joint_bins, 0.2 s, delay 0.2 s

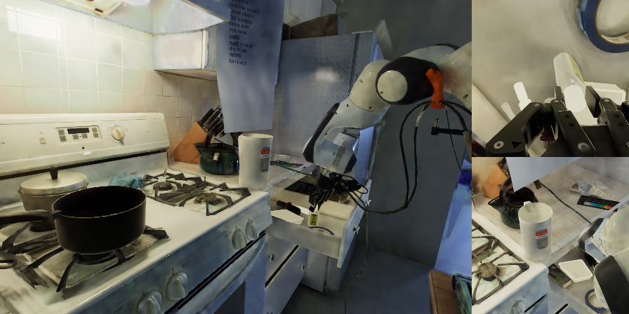R joints -9 44 -29 -107 59 153 -61, 537 -413 91, 28 -8 -96, 32 95 1, 34. Camera 275 661 514, 52 -83 -21, -84 -55 7

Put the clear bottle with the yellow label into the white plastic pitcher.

128 128 129 127 129 130 127 0
